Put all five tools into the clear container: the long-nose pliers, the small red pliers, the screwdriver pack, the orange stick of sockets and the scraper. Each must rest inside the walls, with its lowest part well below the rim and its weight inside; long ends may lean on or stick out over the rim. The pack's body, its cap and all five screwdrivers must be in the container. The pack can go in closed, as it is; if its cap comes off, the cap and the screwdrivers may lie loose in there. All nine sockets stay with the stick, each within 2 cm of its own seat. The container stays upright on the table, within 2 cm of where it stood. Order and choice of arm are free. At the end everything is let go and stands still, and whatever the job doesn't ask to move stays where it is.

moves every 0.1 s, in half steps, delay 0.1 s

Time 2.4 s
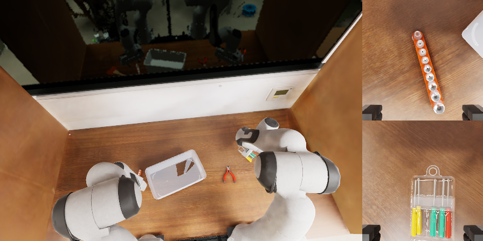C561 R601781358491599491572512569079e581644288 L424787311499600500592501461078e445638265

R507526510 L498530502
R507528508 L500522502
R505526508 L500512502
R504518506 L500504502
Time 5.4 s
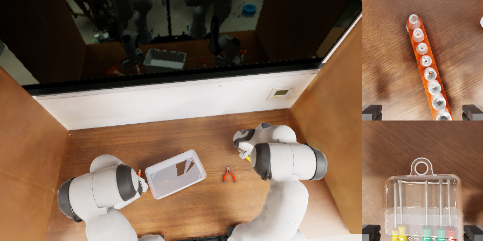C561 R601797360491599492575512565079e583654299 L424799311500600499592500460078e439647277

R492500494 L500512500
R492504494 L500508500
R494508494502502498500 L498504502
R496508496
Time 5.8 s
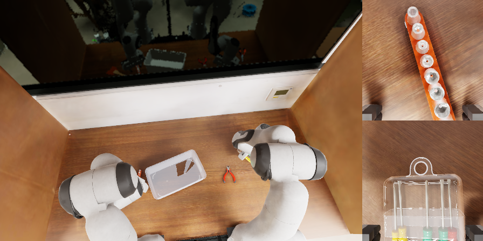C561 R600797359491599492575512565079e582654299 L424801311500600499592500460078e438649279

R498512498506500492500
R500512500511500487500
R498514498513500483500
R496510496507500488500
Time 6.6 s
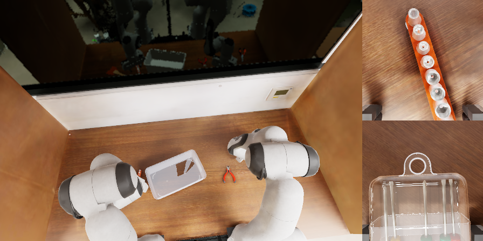C561 R600801358500600500576500565079e579656301 L424801311500600499592500460078e438648279

hold
R500498500500500500460 L500500500500500500460
R500498500500500500460 L500500500500500500460
R500498500500500500460 L500500500500500500460
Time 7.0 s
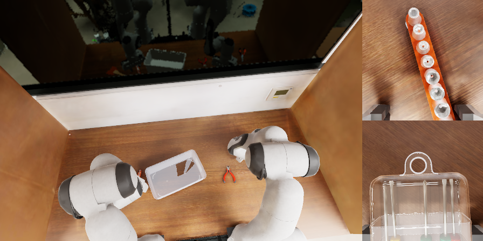C561 R600801358500600500576500565075e579656301 L424801311500600499592500460063e438648279

R500498498500500500460 L500500500500500500460
R500500498500500500460 L500500500500500500481
L500500500500500500483
L500500500500500500483
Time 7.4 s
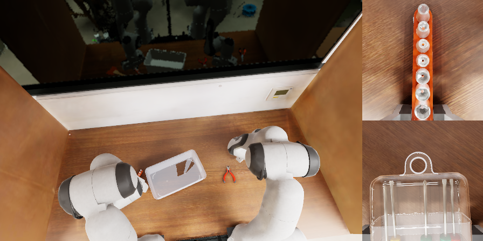C561 R600801358500600500576500565075e579656301 L424801311500600499592500460018e438648279

L500500500500500500483
R498478500 L500482500
R498456500 L500464500
R473428490500502500490 L502438498
R449418483498504500490 L504428496
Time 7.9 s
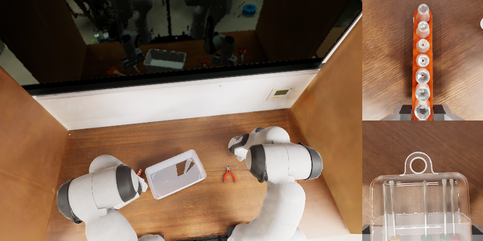C561 R599795359500600501576500565075e578651296 L424796312500600500592500460018e440644274

R422420473498506500490 L504420494
R418424471498508500490 L502416492
R420432471500510498490 L503420488
R422434473500510498490 L505428484
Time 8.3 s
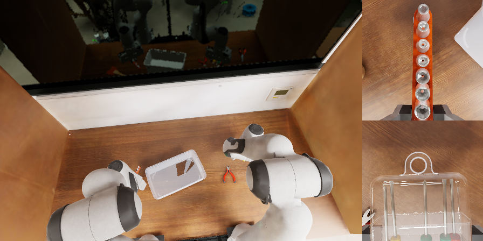C561 R583778354500600500579500561075e573640281 L425780311500600500592500460018e446634255

R441454480500506500490 L505450486
R467470486498504500490 L505466490
R494492496 L500488496
hold
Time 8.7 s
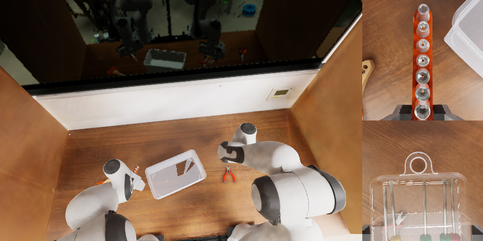C561 R573769350500600500582500557075e573635271 L425770308500600499592500460018e446630239

hold
hold
hold
hold
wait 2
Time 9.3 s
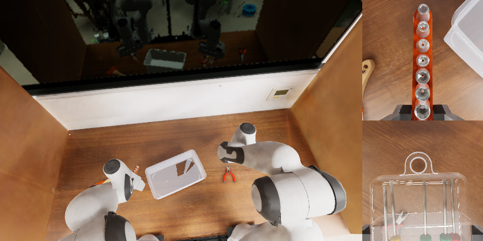C561 R573769350500600500582500557075e572635270 L425770308500600499592500460018e446630239

hold
R478500493
R459498485
R437496476502502500490
R437494474502504500490
R435494474500506500490
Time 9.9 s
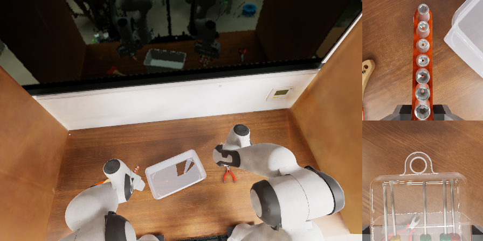C561 R563769347500600500582500557075e571634269 L425770308500600499592500460018e446630239

R435496476500506500490
R435494476500506500490
R437496474502506500490
R437494474502508498490
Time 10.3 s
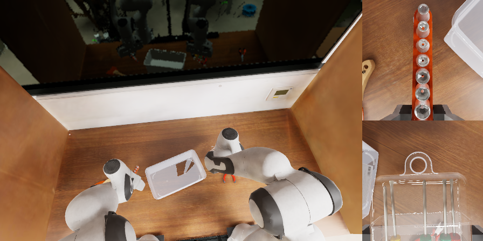C561 R549768342500600499585501553075e569634266 L425770308500600499592500460018e446630239

R435496476500508498490
R435496476500508500490
R435498478500508500490
R435500476500508500490
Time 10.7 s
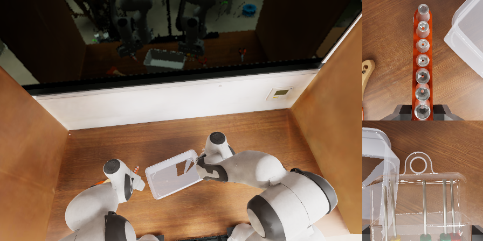C561 R537768338500600500587500548075e567634264 L425770308500600499592500460018e446630239

R435504476500508500490
R437506478500508500490
R437508478500508500490
R435512478502508500490
